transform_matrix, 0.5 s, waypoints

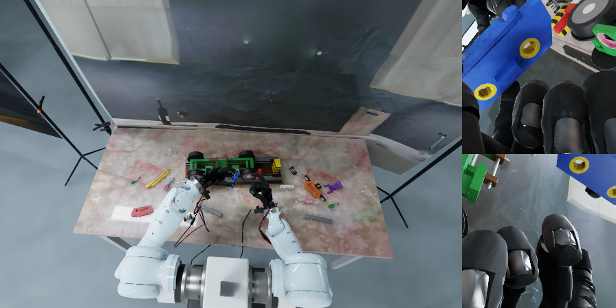R 430 -81 221, 10 85 52, -99 13 -1, 62, tips -51 -102 199, -24 -180 198, -7 -127 125, 12 -123 117, 18 -112 91. L 435 -6 244, -14 -98 -16, 99 -14 1, 45, tips -20 117 215, 2 163 205, 4 121 123, 13 120 110, 28 119 94. Camera -91 -23 1274, 54 3 -84, 5 -100 0
right matrix: 0.075 -0.992 0.103 0.430 0.514 0.127 0.848 -0.081 -0.854 -0.011 0.519 0.221; gripper: 0.062; thumb: -0.051 -0.102 0.199; index: -0.024 -0.180 0.198; middle: -0.007 -0.127 0.125; ring: 0.012 -0.123 0.117; little: 0.018 -0.112 0.091
left matrix: 0.033 0.990 -0.137 0.435 0.156 -0.140 -0.978 -0.006 -0.987 0.011 -0.159 0.244; gripper: 0.045; thumb: -0.020 0.117 0.215; index: 0.002 0.163 0.205; middle: 0.004 0.121 0.123; ring: 0.013 0.120 0.110; little: 0.028 0.119 0.094

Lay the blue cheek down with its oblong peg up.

right matrix: 0.079 -0.991 0.104 0.395 0.509 0.130 0.851 -0.193 -0.857 -0.015 0.515 0.261; gripper: 0.064
left matrix: 0.161 0.974 -0.158 0.407 0.604 -0.224 -0.765 -0.038 -0.781 0.027 -0.624 0.174; gripper: 0.000; index: 0.002 0.164 0.205
